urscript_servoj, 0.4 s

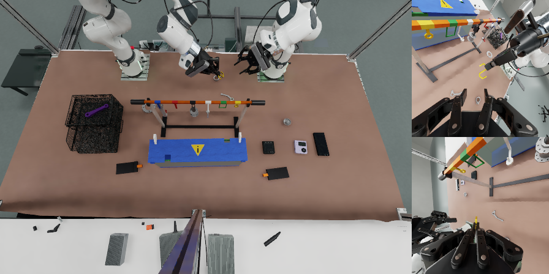R joints 31 1 37 -128 49 164 25, 272 88 320, 5 67 -74, -2 -74 -67, 4. L joints -8 -49 -25 -160 -65 117 38, 248 197 334, -1 -65 -76, -61 -60 52, 48. Camera 868 27 1050, -31 0 -95, -1 100 0
servoj([0.5410, 0.0185, 0.6373, -2.2285, 0.8479, 2.8609, 0.4380]) # right
rq_move(242) # right
servoj([-0.1336, -0.8600, -0.4407, -2.7951, -1.1283, 2.0360, 0.6643]) # left
rq_move(115) # left

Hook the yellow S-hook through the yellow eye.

servoj([0.6105, 0.0996, 0.5524, -2.2087, 0.1091, 2.9694, 1.0535]) # right
rq_move(255) # right
servoj([-0.0550, -0.8836, -0.3985, -2.7773, -0.8963, 1.9569, 0.6373]) # left
rq_move(114) # left
